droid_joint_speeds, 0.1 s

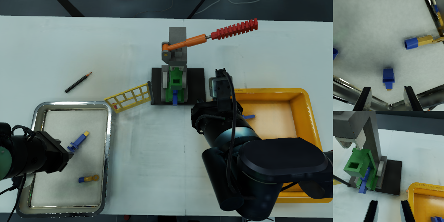R joints -48 -50 78 -133 20 85 -1, 301 -97 158, 75 12 -65, 17 -99 1, 31. L joints 11 28 11 -125 37 81 -56, 181 317 65, 17 -13 -98, 61 79 0, 47. Camera 139 14 612, 29 0 -96, 1 -100 1

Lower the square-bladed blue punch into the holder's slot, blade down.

[0.00, 0.00, 0.00, 0.00, 0.00, 0.00, 0.00, 0.32, -0.02, 0.00, -0.01, 0.01, 0.00, 0.01, 0.00, 0.00]
